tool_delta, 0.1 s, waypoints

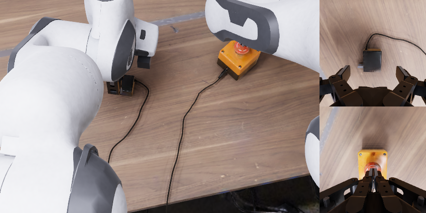R 199 925 547, 0 100 -1, 69 -1 -72, 1. L -91 961 476, 0 100 0, -14 0 -99, 85. Camera 1046, 0 93 38, 100 0 0

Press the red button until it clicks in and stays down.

R501500499500500500499 L498503489500501500501
